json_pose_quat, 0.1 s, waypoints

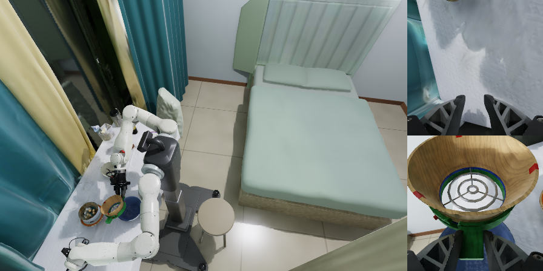R 249 182 176, -20 82 -54, 94 2 -33, 24. L 363 553 193, 53 -6 -85, -83 18 -53, 23. Camera -374 658 1519, 10 -62 -78, -99 -16 0
{"right": {"position": [0.249, 0.182, 0.176], "rotation": [0.429, -0.667, -0.570, -0.215], "gripper": 0.024}, "left": {"position": [0.363, 0.553, 0.193], "rotation": [0.194, -0.608, 0.744, -0.197], "gripper": 0.023}}

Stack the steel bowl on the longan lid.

{"right": {"position": [0.242, 0.171, 0.172], "rotation": [0.397, -0.647, -0.609, -0.228], "gripper": 0.000}, "left": {"position": [0.362, 0.554, 0.193], "rotation": [0.194, -0.609, 0.743, -0.198], "gripper": 0.024}}
